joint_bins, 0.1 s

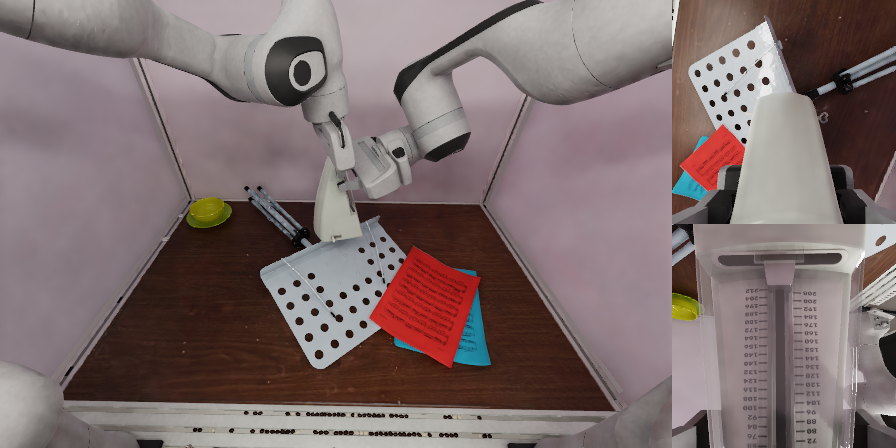R joints 29 12 -4 -118 81 110 98, 465 0 329, -25 91 -34, -96 -26 0, 61. L joints -7 6 -34 -110 -3 124 -99, 463 6 362, 5 -17 -98, 96 27 0, 52. Camera -87 4 652, 77 0 -64, 1 -100 1

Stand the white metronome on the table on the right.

128 128 128 128 128 128 128 169 128 128 128 128 128 128 128 253
